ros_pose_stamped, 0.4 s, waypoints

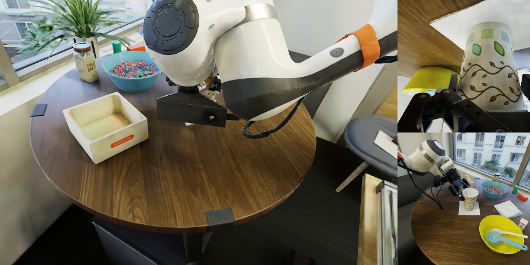R 657 42 81, 20 -71 -67, 94 34 -8, 78. Camera 423 511 400, 33 -67 -67, -85 -51 10
pose: {position: {x: 0.6574, y: 0.0424, z: 0.0808}, orientation: {x: 0.512, y: 0.757, z: -0.261, w: 0.311}}
gripper: {position: 0.0779}

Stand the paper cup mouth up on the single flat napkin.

pose: {position: {x: 0.6506, y: 0.0637, z: 0.0819}, orientation: {x: 0.512, y: 0.757, z: -0.261, w: 0.310}}
gripper: {position: 0.0876}
